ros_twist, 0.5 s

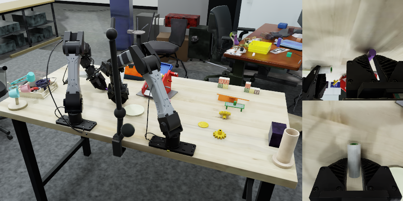R 257 137 16, 31 7 -95, 29 -96 2, 26. L 371 305 16, 8 -54 -84, 99 16 -1, 14. Camera -879 -484 740, 81 31 -49, 36 -93 0

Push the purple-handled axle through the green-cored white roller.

right_twist: {linear: {x: 0.053, y: -0.104, z: 0.086}, angular: {x: -0.21, y: -0.33, z: 0.81}}
right_gripper: {position: 0.024}
left_twist: {linear: {x: 0.002, y: 0.002, z: 0.024}, angular: {x: 0.00, y: -0.01, z: 0.00}}
left_gripper: {position: 0.000}
